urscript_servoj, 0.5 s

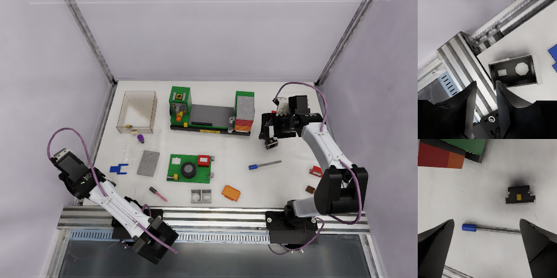R joints 4 82 64 -41 -17 -2, 321 -233 138, 47 33 -82, 25 -94 -24, 89. L joints 54 38 40 -49 -10 7, 84 484 153, 25 66 -71, 82 -53 -21, 27. Camera -173 12 956, 50 1 -87, 2 -100 -1
servoj([0.0757, 1.4310, 1.1096, -0.7113, -0.2984, -0.0367]) # right
rq_move(0) # right
servoj([0.9473, 0.6573, 0.6985, -0.8469, -0.1763, 0.1172]) # left
rq_move(179) # left

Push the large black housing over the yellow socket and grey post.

servoj([1.1883, 0.4527, 0.6011, -0.9418, -0.0012, 0.0006]) # left
rq_move(181) # left
